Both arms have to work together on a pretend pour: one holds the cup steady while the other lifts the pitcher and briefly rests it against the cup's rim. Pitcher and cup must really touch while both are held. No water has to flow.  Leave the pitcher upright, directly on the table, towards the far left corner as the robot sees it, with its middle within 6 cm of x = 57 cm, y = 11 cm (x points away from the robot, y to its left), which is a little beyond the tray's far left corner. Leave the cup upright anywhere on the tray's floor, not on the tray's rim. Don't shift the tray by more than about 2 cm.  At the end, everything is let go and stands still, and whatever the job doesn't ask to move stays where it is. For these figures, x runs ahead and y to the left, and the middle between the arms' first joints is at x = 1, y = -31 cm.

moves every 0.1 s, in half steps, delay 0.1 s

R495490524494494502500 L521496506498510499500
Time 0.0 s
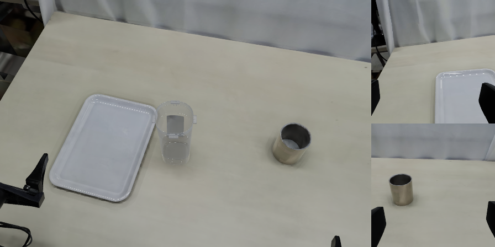C560 R570638276522525594597493479100 L424637319517522596596519478100

R489482547489490505500 L541490511493520498500
R480484589485484506500 L577490521489534497500
R475488620486480508500 L604488528486544494500
R472514638490482507500 L627498529485550492500
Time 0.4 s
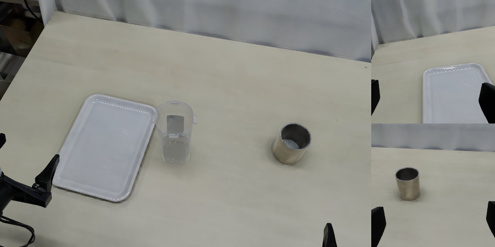C560 R567639287513538592599495488100 L433639321532532589591516461100

R471532642493484506500 L641508527485550492500
R473558633500488506500 L646522521488548489500
R470572626504490505500 L648530515490544486500
R472582602507490504500 L635538506495536483500
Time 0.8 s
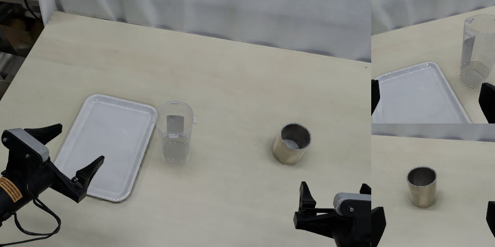C560 R563653309504546589600499496100 L459646324558540571575508434100

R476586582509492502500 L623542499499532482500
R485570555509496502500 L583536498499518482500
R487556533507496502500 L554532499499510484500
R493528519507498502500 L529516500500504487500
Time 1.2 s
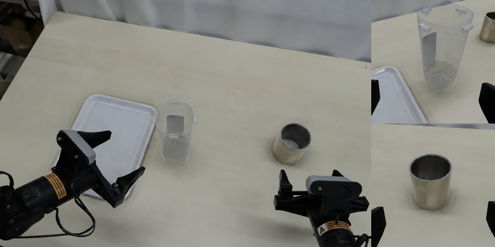C560 R561665317502544590600499498100 L472654324568538563567502426100

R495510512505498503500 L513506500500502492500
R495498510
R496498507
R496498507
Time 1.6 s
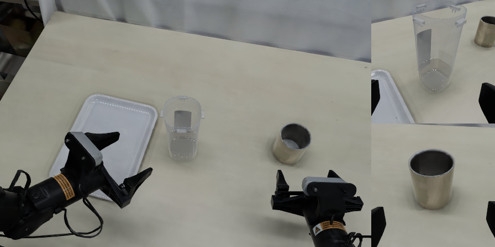C560 R560666318502544590600500498100 L473654324569537562567501426100

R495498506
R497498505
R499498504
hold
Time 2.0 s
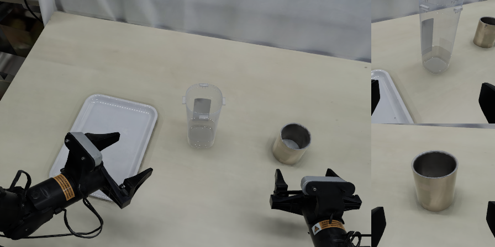C560 R559666318501543590600500499100 L473655324569537562567500426100

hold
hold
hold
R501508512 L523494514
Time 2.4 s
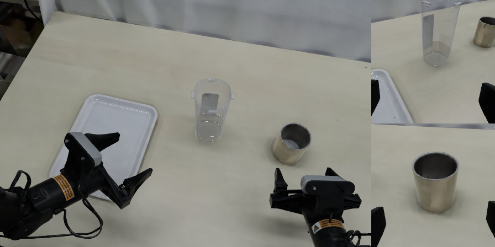C560 R560666319500542591600500499100 L473655324569537562567500426100

R501516525 L544488529500502500500
R501520537 L565488543
R502520541 L573492549
R501518539 L572498547499502502500
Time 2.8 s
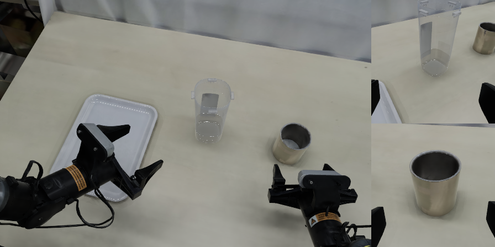C560 R560670324501543590600500499100 L483653331570536562566500425100

R501518537 L569506550
R501516537 L570512552
R500516535 L569516550
R500516535 L567520551
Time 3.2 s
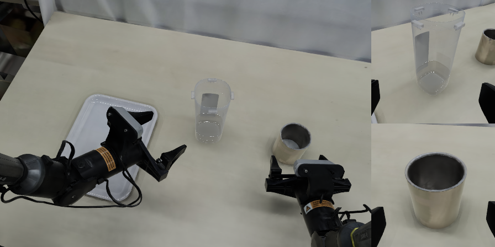C560 R560672330501542591600500499100 L492655339570536561566500425100

R501518533 L567526551
R500516527 L559524545
R502518527 L559524545
R500520529 L562526546
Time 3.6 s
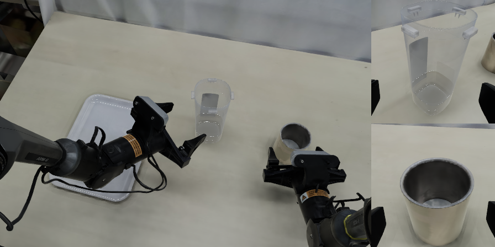C560 R560674336501542591600500499100 L503660348570537561566500425100

R500520527 L560524547
R501518525 L557522544
R499516519 L546518534
R501512516 L540514528
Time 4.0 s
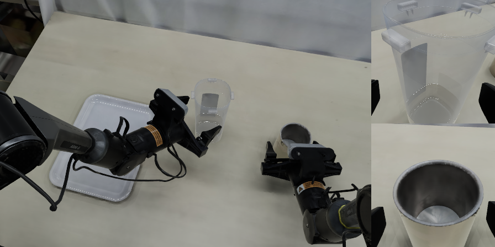C560 R560677340500542591600500499100 L511664354570537561566500425100

R500510513498500499493 L529508521501502502492
R500510508498500499493 L523504514500502500492
R501508504498500499460 L515500508500502500460
R500506500498500499460 L511498503501502502460
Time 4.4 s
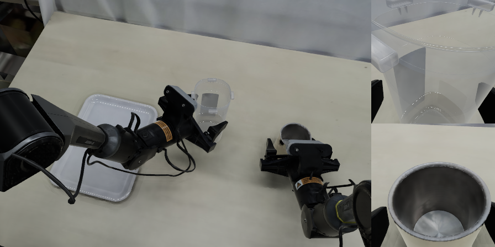C560 R560678342500542591600500499080 L514666356571537561565500424079

R499504498498500501460 L507498502501500502460
R499504498498500501460 L506498500501500502460
R499504498498500499460 L507498502501500502460
R499502498498500499460 L505496503
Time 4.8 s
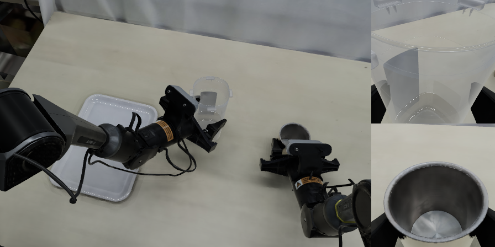C560 R560678342501542591600500499069 L514666357570537560565500424079

R499490498 L505480503
R499476498 L502464501
R499456498 L502438499
R500436500 L502414499
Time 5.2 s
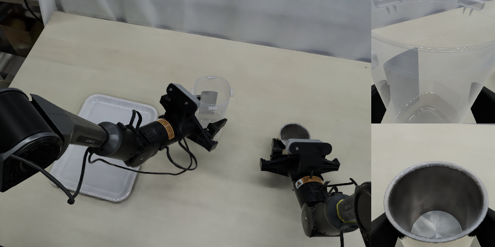C560 R560675342501545589600500499069 L514665356569542559565500424079

R501442502 L505418503505500494490
R500462500 L509432503507500489490
R500480500 L510450505507500489490
R500484500 L507460504506500492490
